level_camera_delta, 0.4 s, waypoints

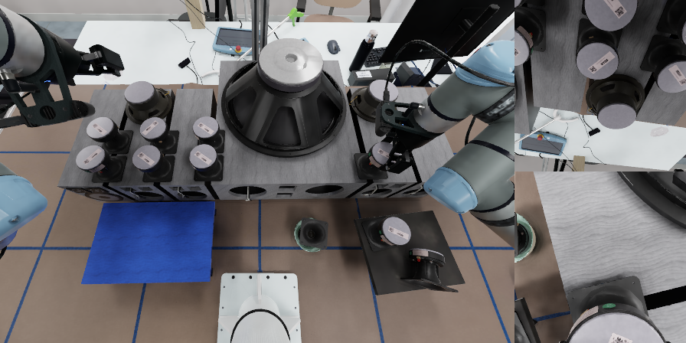R 369 526 272, 0 100 0, 24 0 97, 81. L -332 315 348, -16 80 58, -96 0 -27, 87. Camera 811, 1 92 39, 100 -1 0

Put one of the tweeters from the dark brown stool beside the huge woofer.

R496502504500500500460 L500500500500500500501
